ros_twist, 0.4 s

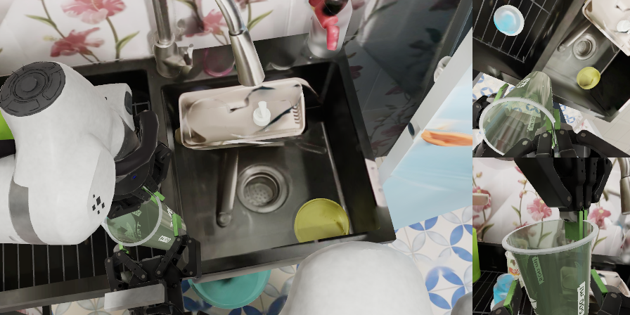R 333 85 345, 100 1 1, 1 -97 26, 88. L 353 66 408, -4 -21 -98, 62 -77 14, 4. Camera 70 -13 1226, 37 -6 -93, -17 -99 0

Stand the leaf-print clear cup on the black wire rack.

right_twist: {linear: {x: -0.130, y: 0.000, z: -0.001}, angular: {x: 0.01, y: 0.01, z: 0.00}}
right_gripper: {position: 0.088}
left_twist: {linear: {x: 0.180, y: 0.015, z: 0.046}, angular: {x: 0.11, y: -0.19, z: -0.34}}
left_gripper: {position: 0.000}
